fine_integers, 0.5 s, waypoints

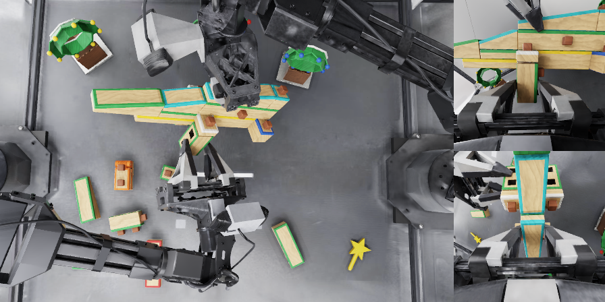R 133 -5 206, -36 6 -93, 89 31 -32, 31. L 52 38 161, 97 18 -13, 8 -83 -56, 32. Camera -7 -11 712, 9 -1 -100, 2 -100 1
13298,-480,20628,-16537,-22628,2412,3147,5182,3807,16081,-20049,4239,-16573,3178

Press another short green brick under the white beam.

13207,-401,20631,-16555,-22625,2407,0,5242,3760,16141,-20023,4270,-16587,4721
